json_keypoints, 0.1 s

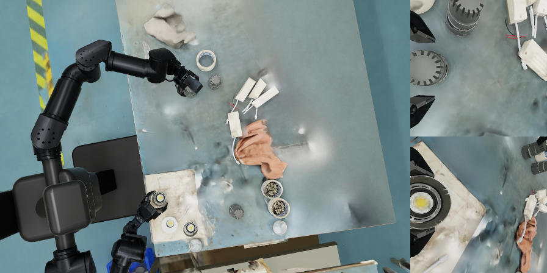R 276 -104 77, 58 40 -71, 58 -82 1, 73. L 521 389 73, 22 -30 -93, -81 -59 0, 79. Camera 536 85 1464, 1 4 -100, 98 -20 0
{"right": {"points": [206.2, -152.4, 162.0, 249.4, -66.0, 77.0, 302.9, -142.0, 77.7]}, "left": {"points": [494.4, 425.5, 184.2, 481.1, 359.9, 73.0, 561.3, 418.1, 73.2]}}

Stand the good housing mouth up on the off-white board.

{"right": {"points": [204.8, -151.9, 156.5, 243.3, -59.9, 71.2, 304.5, -147.0, 71.2]}, "left": {"points": [493.4, 425.8, 177.1, 495.9, 371.7, 65.9, 544.1, 406.8, 65.9]}}
